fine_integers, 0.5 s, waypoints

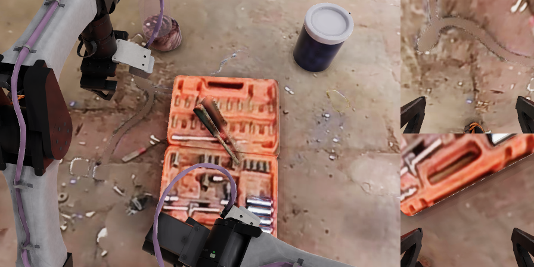R 98 -8 94, 18 6 -98, -43 -89 -13, 89. L 430 251 121, -1 2 -100, -100 -6 1, 89. Camera -17 -6 792, 45 7 -89, 14 -99 0
9847,-822,9364,-29557,6892,-2543,8902,43050,25088,12128,-22761,21503,371,8866

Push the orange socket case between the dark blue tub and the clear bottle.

9967,-423,9141,-29648,6535,-2783,8934,42702,25298,12056,-23049,21252,314,8930
